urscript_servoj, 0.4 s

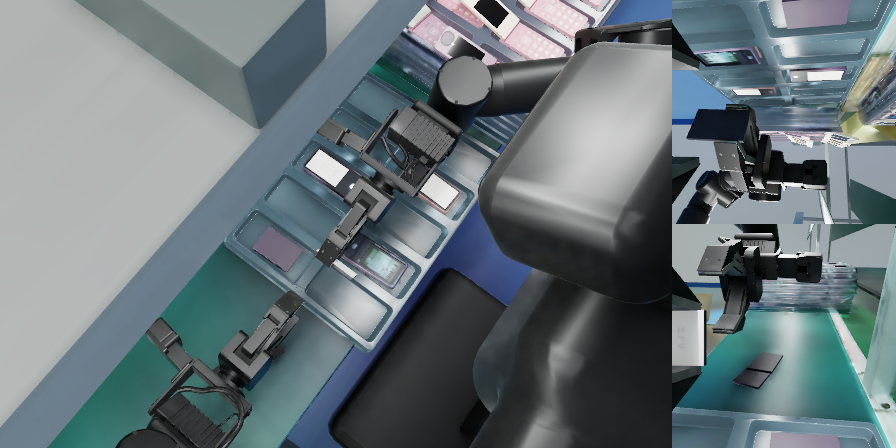R joints -8 -38 39 -110 -118 46 -18, 276 47 146, 4 92 -38, 4 -38 -92, 41. L joints -35 71 -73 -102 115 44 -35, 271 146 150, -2 -97 -22, -1 -22 97, 66. Camera 146 206 944, 18 -24 -95, -80 -60 0
servoj([-0.1410, -0.6552, 0.6849, -1.9151, -2.0589, 0.8038, -0.3062]) # right
rq_move(157) # right
servoj([-0.6139, 1.2459, -1.2764, -1.7811, 2.0027, 0.7712, -0.6058]) # left
rq_move(96) # left

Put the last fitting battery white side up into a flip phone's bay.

servoj([-0.0788, -0.6997, 0.7282, -2.1830, -2.0625, 0.6511, -0.8935]) # right
rq_move(169) # right
servoj([-0.7379, 1.3139, -1.2518, -1.8618, 2.0819, 0.8895, -0.1007]) # left
rq_move(45) # left
